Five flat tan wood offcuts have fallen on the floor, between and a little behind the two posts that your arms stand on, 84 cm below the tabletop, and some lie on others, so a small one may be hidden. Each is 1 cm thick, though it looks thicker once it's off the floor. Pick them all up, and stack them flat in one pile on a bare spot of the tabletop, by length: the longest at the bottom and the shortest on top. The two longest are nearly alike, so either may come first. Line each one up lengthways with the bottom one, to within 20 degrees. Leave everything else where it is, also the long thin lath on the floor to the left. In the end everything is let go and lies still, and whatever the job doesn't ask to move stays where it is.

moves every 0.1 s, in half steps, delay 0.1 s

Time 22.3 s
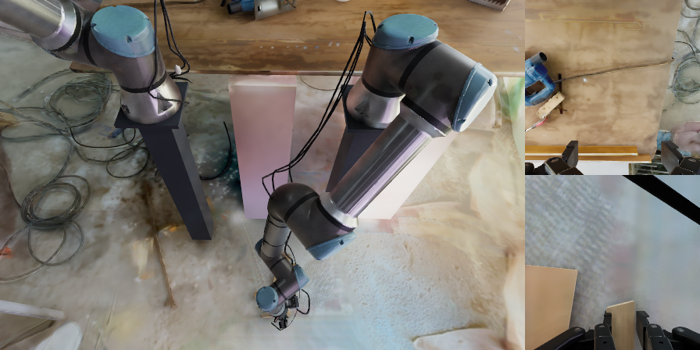C557 R521864308525597502511499401029 L414555496501589546400499503087

R504504503500500500520
R505502505500500500519
R505502505
R502502504
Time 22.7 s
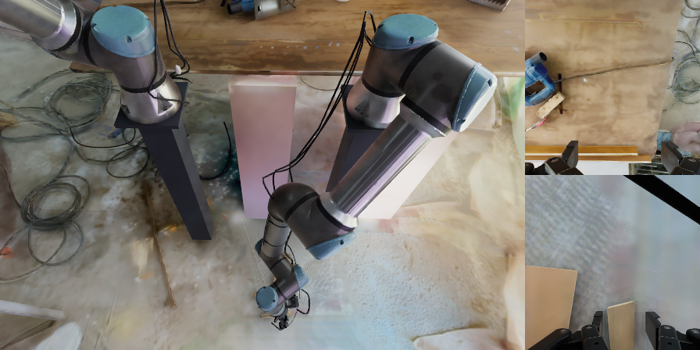C557 R521864308525597502511499401049 L414555496501589546400499503087

R502502504
hold
hold
hold
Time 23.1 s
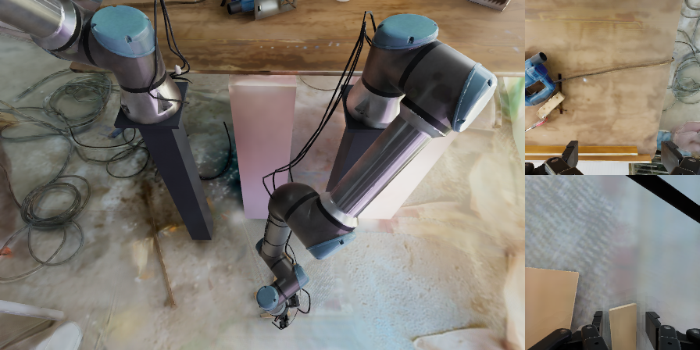C557 R521864309525597502511499401049 L414555496501589546400499503087

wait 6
R500492498
R500484498
R500472498
R498462496
R498468498
R496464498500500502518
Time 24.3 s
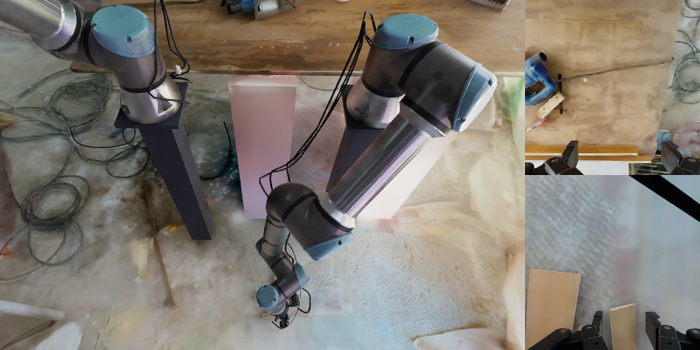C557 R521861309526597502511499401049 L414555496501589546400499503087

R496462500500500504518
R496468500500500504518
R490466503499500506518
R485464508499500506508
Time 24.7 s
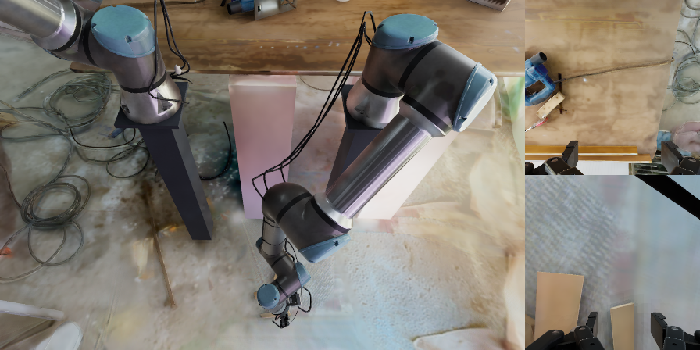C557 R521857309524597502511499401067 L414555496501589546400499503087

R487472506
R479474513499500506500
R474478517499500508500
R478484515499500508500
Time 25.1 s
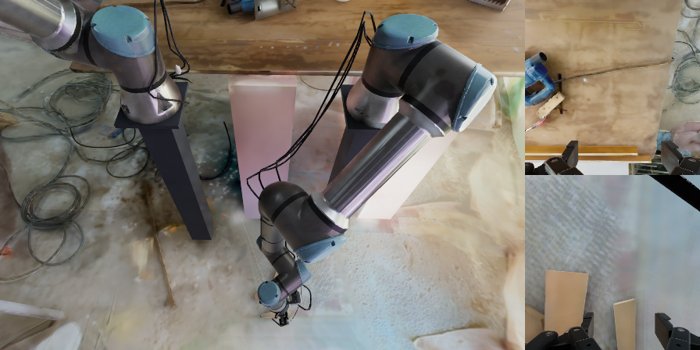C557 R520854310522598502511499401067 L414555496501589546400499503087

R472486518499500508500
R468490520499500510500
R472492518499500508500
R470494520499500510500
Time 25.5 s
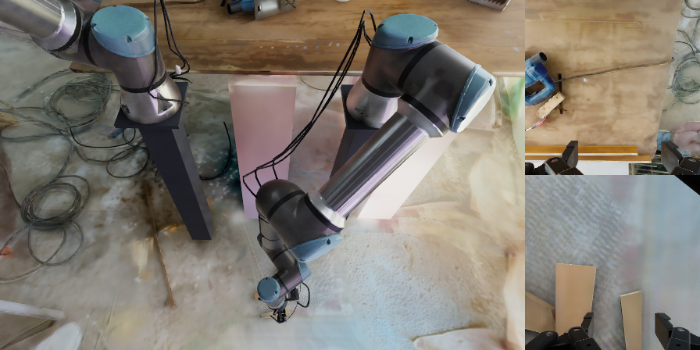C557 R517853313519598501511499401067 L414555496501589546400499503087

R466494522499502510500
R472496518499502508500
R470496520499502508500
R466496522499500510500
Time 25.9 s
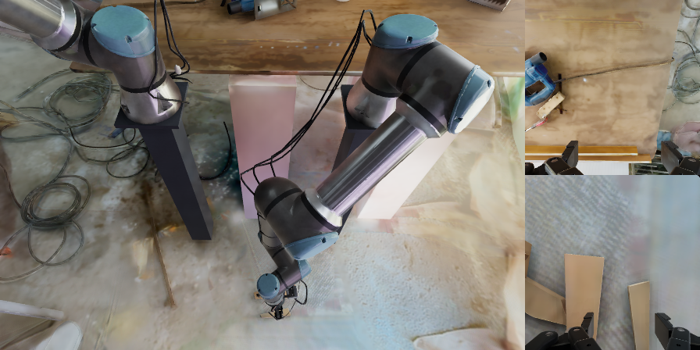C557 R513852315515599501511499401067 L414555496501589546400499503087

R474496519499500508500
R470496522499500510500
R471496524499500510500
R476496521501500508500
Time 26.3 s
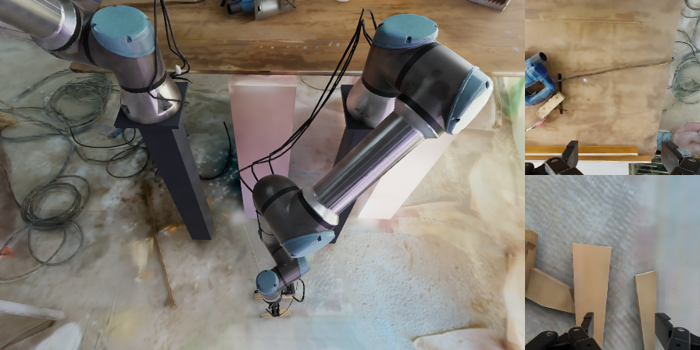C557 R510852317511599501511499401067 L414555496501589546400499503087

R476498521501500508500
R477498523501500508500
R478498521499500508500
R478498521499500508500
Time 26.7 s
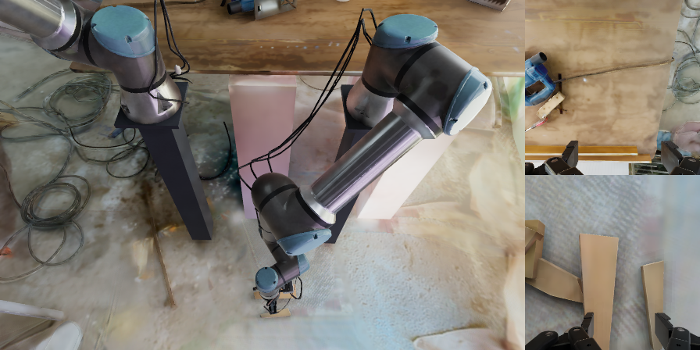C557 R506851320508600501511500401067 L414555496501589546400499503087

R478498521499500506500
R480498521499502506500
R482498518
R484500518500502504500
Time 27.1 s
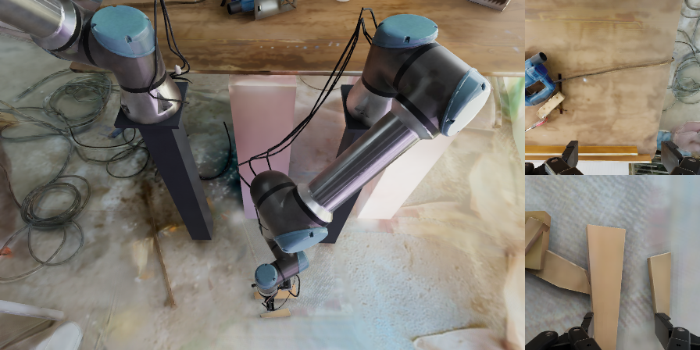C557 R504851322505600500510500401067 L414555496501589546400499503087

R486500516500500504500
R488500514
R488500514500500504500
R489500511
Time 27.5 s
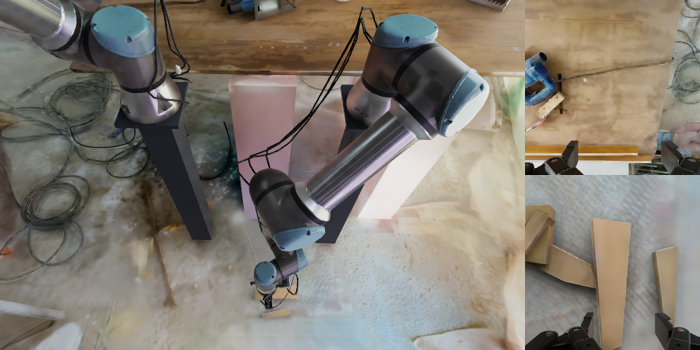C557 R502851323503600500510500401067 L414555496501589546400499503087

R491500511
R493500509
R493500509500500502500
R495500509
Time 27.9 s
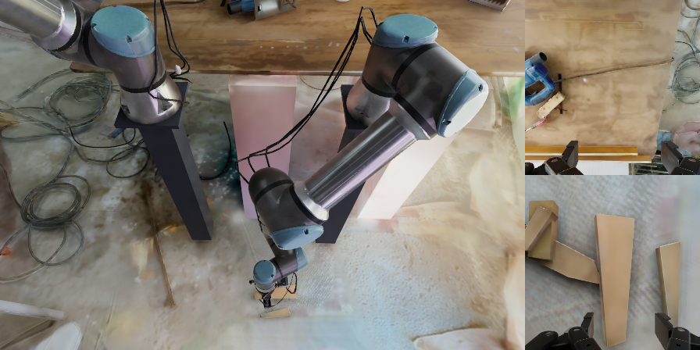C557 R500851324502600500510500400067 L414555496501589546400499503087

R495498509
R495498509
R495500507
R495500507500500502500
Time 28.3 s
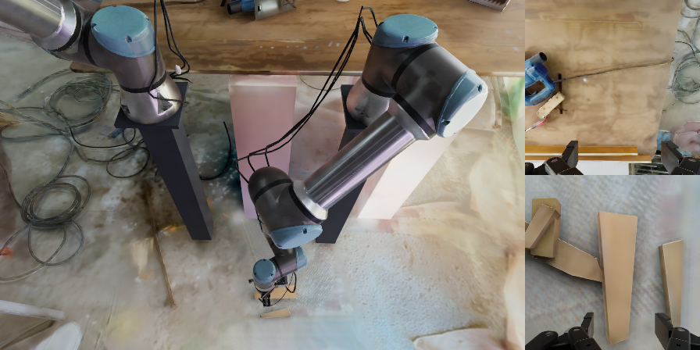C557 R500851325502600500510500400067 L414555496501589546400499503087

R493498505
R493498505
R493500507
R495500507
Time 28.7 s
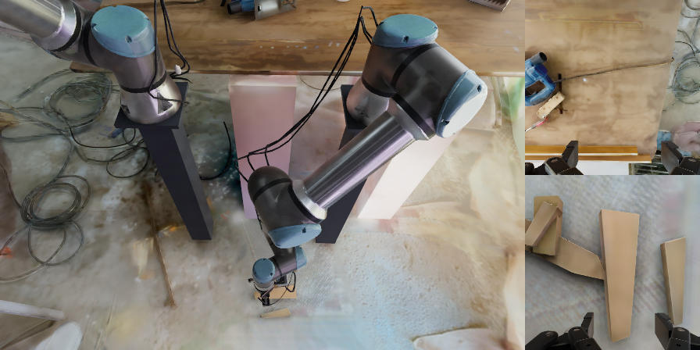C557 R499851326501600500510500400067 L414555496501589546400499503087

R495500507498500502500
R495500507
R497500504
hold
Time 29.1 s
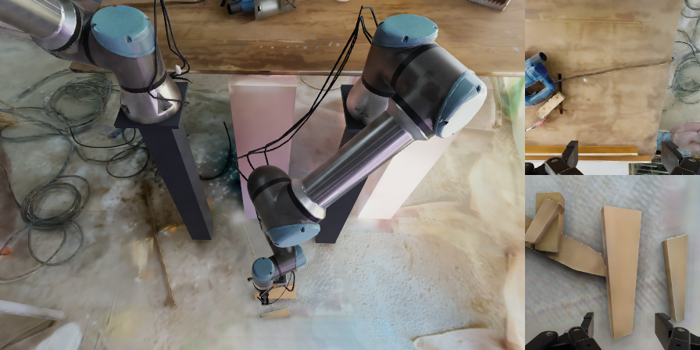C557 R498850327500600500510500400067 L414555496501589546400499503087

hold
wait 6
R508506501504500502500
R516510500508500501500
R524516499512500503500
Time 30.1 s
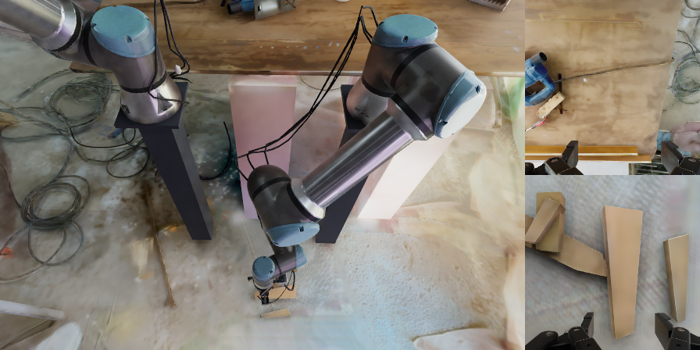C557 R498851327500600500510500400067 L414555496501589546400499503087

R528520501514500502500
R532522500516500502500
R532524500518500502500
R530526500518500502500
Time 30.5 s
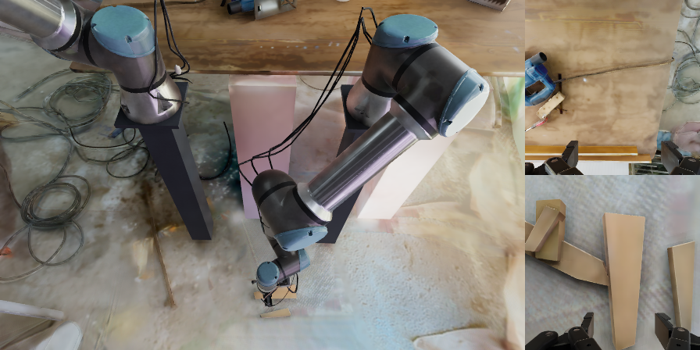C557 R502853327499600506510507401067 L414555496501589546400499503087

R526528501516500502500
R520532502512500501500
R516536502508500501500
R510538503
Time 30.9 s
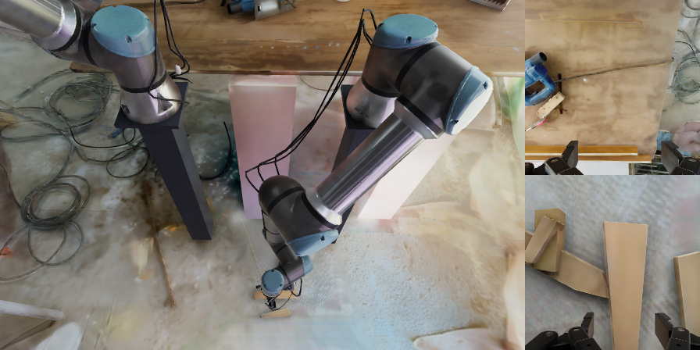C557 R505857327499599513510513401067 L414555496501589546400499503087

R506538503
R502534504
R500530504
R500524504
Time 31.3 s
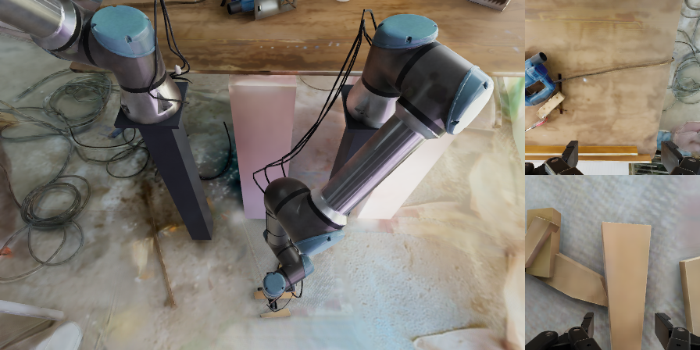C557 R506861328498599514510514401067 L414555496501589546400499503087

R500520502
R498512502500500500460
R498508502500500500460
R498504500500500500460
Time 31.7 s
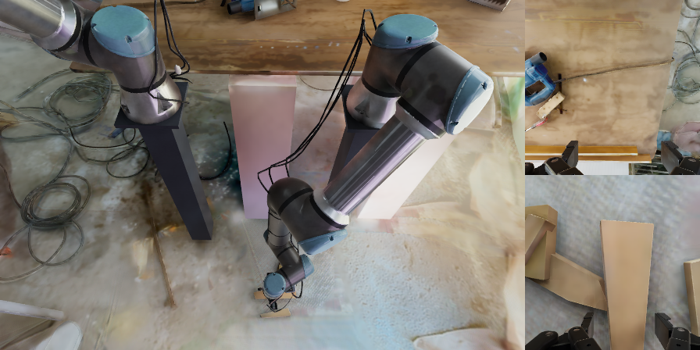C557 R506863328498599514510514401067 L414555496501589546400499503087

hold
R498500500500500500460
R500500500500500500460
R500500500500500500460
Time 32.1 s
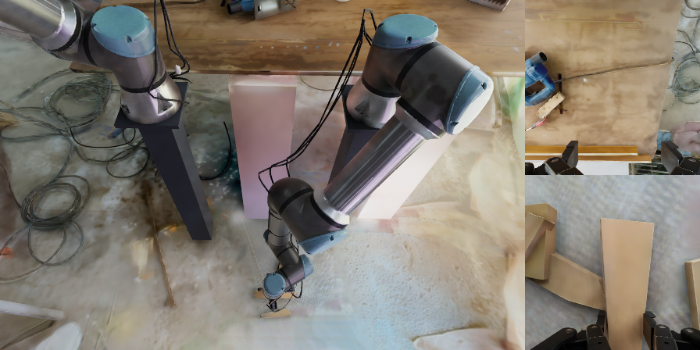C557 R506864328498599514510514401041 L414555496501589546400499503087

R500500500500500500460
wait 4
R500492500
R500486500
R500476500
R496466497
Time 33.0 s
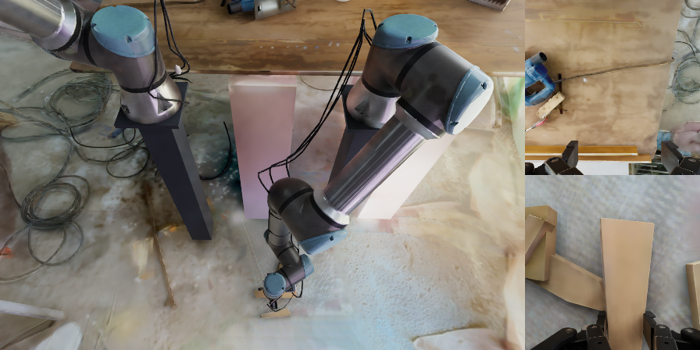C557 R507863329499599514510514401041 L414555496501589546400499503087

R494460497
R494456497
R494456497
R494454497
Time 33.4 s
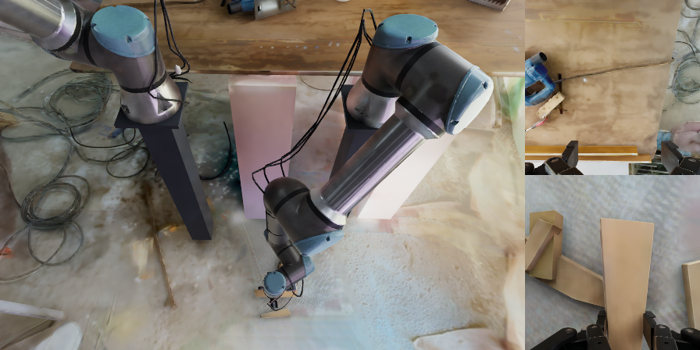C557 R507859328499599514510514401041 L414555496501589546400499503087

R496464497
R496474497
R496484497
R496490497
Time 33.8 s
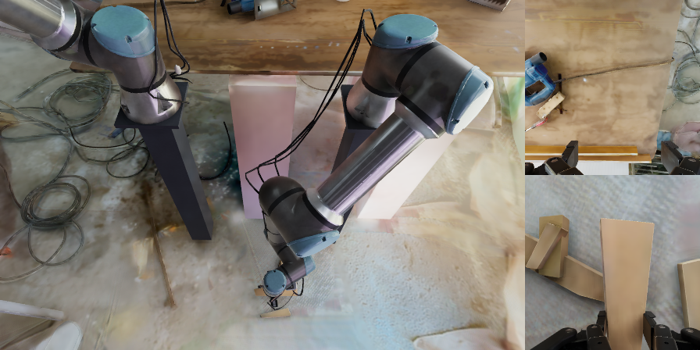C557 R506855328499599514510514401041 L414555496501589546400499503087

R496494497
R496496497
R496498498
hold
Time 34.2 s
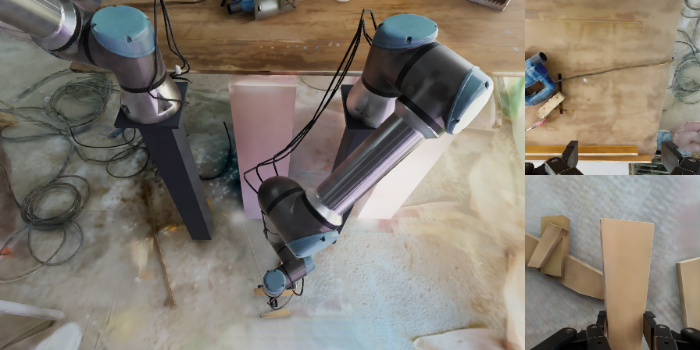C557 R506854328499599514510514401041 L414555496501589546400499503087

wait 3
R496498498
R485488492
R468472482
R442450469
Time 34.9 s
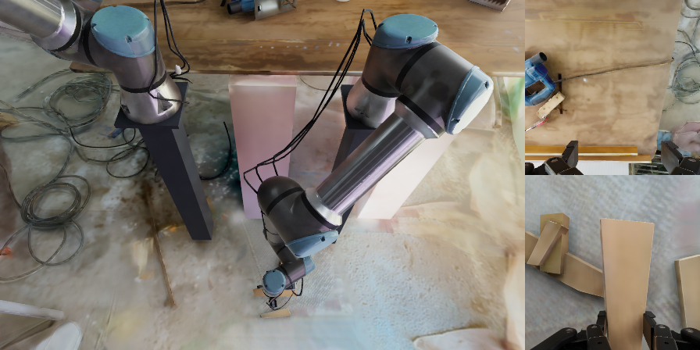C557 R505853327498599514510514401041 L414555496501589546400499503087

R416426456
R392402445498500498490
R371374435
R354346427
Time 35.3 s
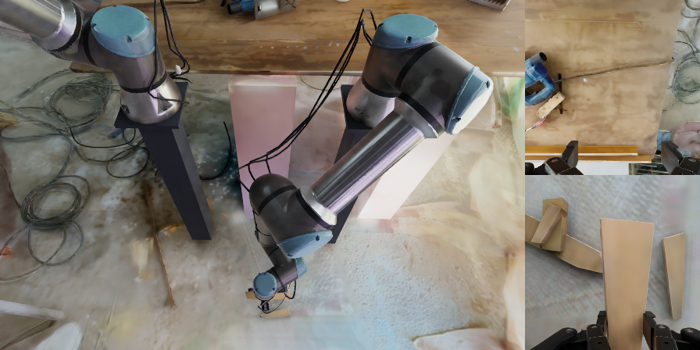C557 R494844322499599513510513401041 L414555496501589546400499503087

R342316425496500498490
R376350441
R372328443
R368302444
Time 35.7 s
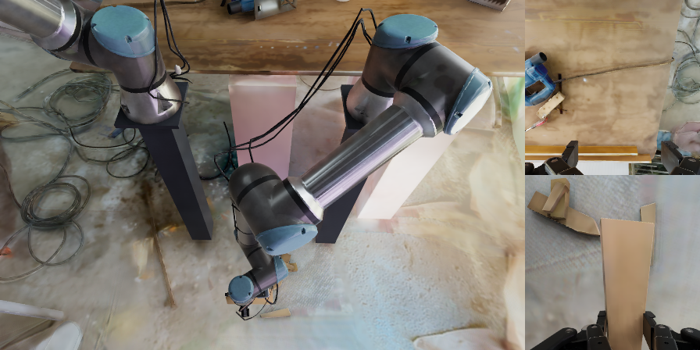C557 R477825313499599512510512401041 L414555496501589546400499503087

R360262445496502498490
R388302457
R390276461
R395250468
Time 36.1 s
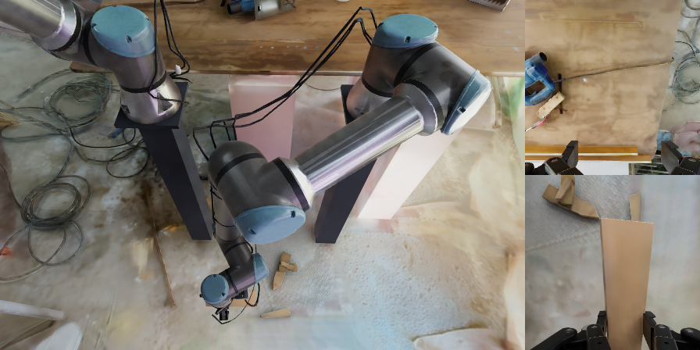C557 R461800307499599511509511401041 L414555496501589546400499503087

R421296477
R423262483498500500490
R433234492496500498490
R451284496
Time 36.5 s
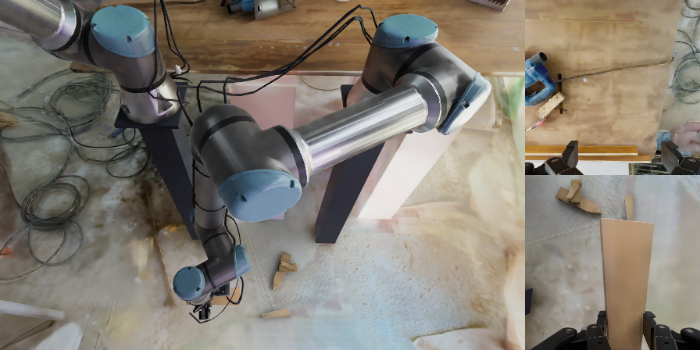C557 R451772304499600510509510401041 L414555496501589546400499503087

R460250505
R476228515496502498490
R486280516
R501254526
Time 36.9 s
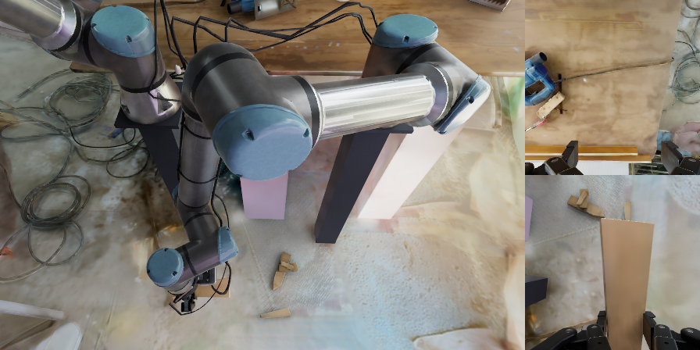C557 R445742304500600508509508401041 L414555496501589546400499503087

R520238536496502500490
R524290531
R541270541
R563264553496500500490
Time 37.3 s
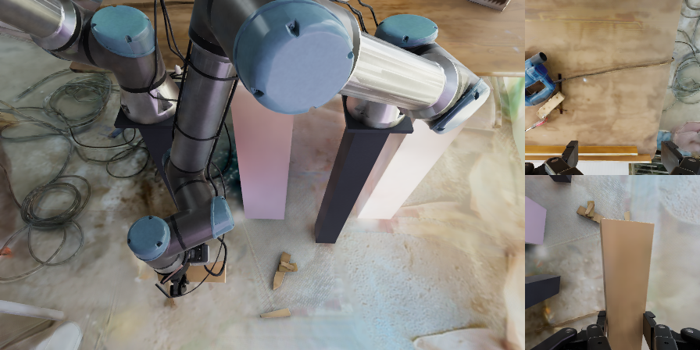C557 R447714308500600507508507401041 L414555496501589546400499503087

R556314546
R577302555496500498490
R596302563
R622294574496502498490
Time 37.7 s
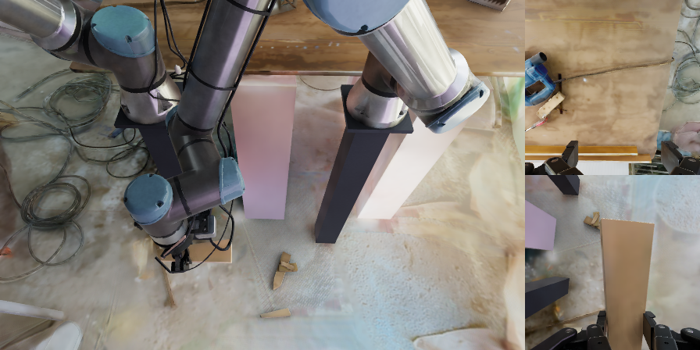C557 R454689314500600505508505400041 L414555496501589546400499503087

R641296582
R617348564
R625366565496500500490
R631382567
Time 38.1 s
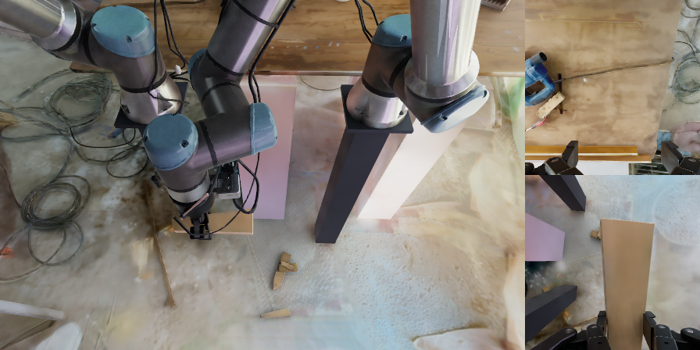C557 R469666322500600504507504400041 L414555496501589546400499503087

R643390569496500500490
R652402570
R651418568496502498490
R645434563
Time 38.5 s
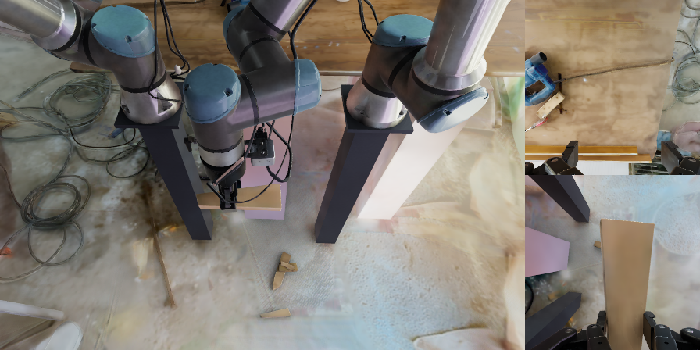C557 R485653330500600502507502400041 L414555496501589546400499503087

R632452556
R617466548
R600476540498500500490
R579486533
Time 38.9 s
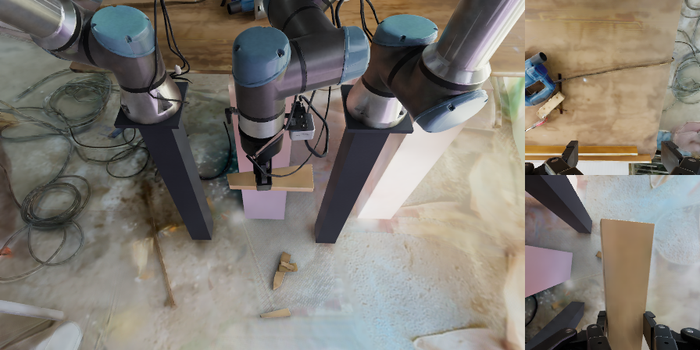C557 R501647337500600501507501400041 L414555496501589546400499503087

R557492523
R538496515
R523498507
R513500505
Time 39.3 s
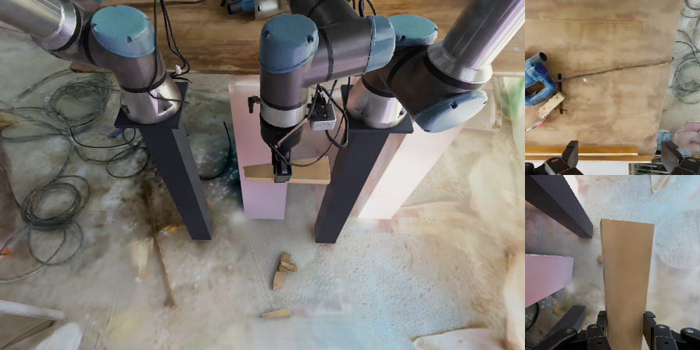C557 R507646340500600501507501400041 L414555496501589546400499503087

R506502501
R504502502
R504502502
hold
hold
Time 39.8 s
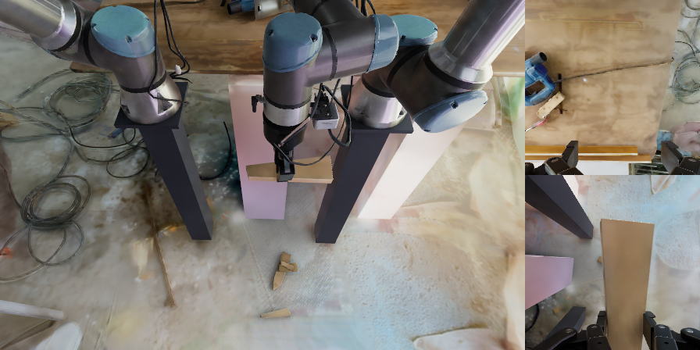C557 R508646340500600501507501400041 L414555496501589546400499503087

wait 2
R495500505
R482500516
R460498537
R437496564
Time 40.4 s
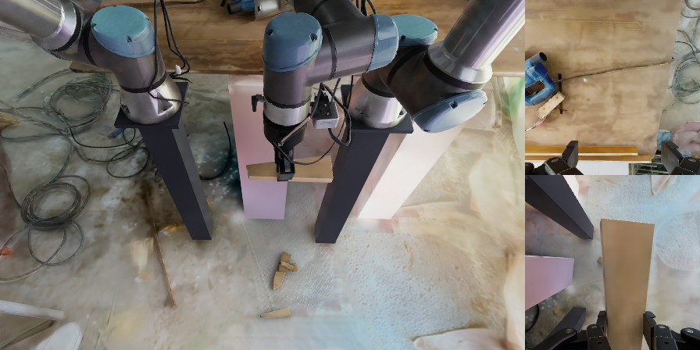C557 R507646341500600501507501400041 L414555496501589546400499503087

R415496595
R397494629
R387494663
R385492697498502500490
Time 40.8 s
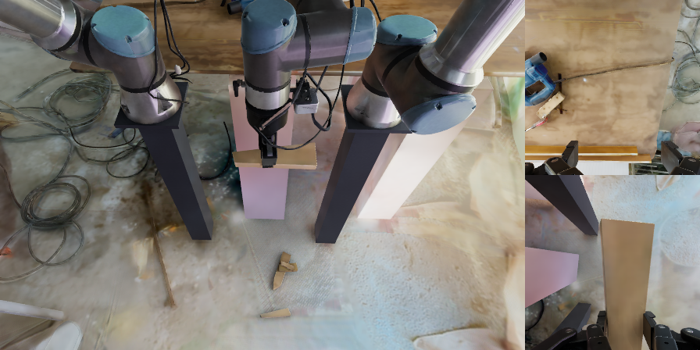C557 R497646353500600501507501400041 L414555496501589546400499503087

R391492731
R420494687
R435494707
R451494728
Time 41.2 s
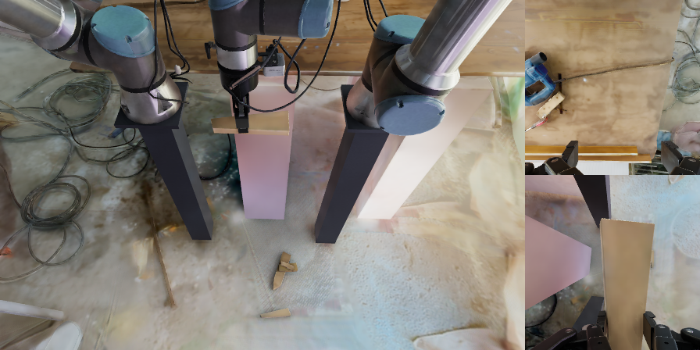C557 R484645377500600500506500400041 L414555496501589546400499503087

R467492760
R480494712
R500494728
R523494737500502500490
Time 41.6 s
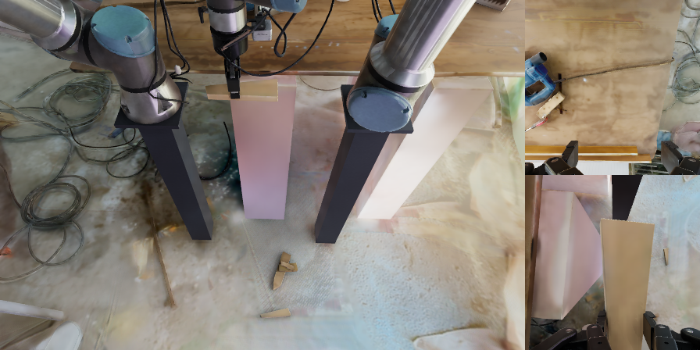C557 R480644405500600500506500400041 L414555496501589546400499503087

R547494756
R545494704
R563494706
R578494696
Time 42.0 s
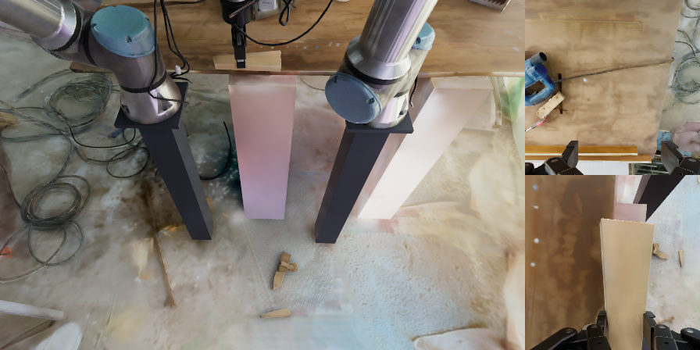C557 R485643432500600500505500400041 L414555496501589546400499503087

R592496696
R603496687
R603496665
R593496634
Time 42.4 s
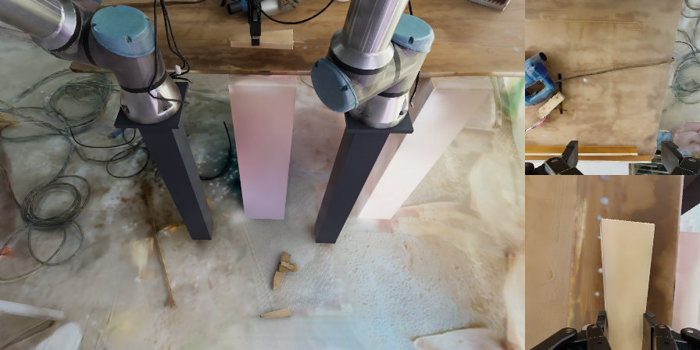C557 R496643455500600500505500400041 L414555496501589546400499503087

R572498596
R548498561
R526498535
R514500518
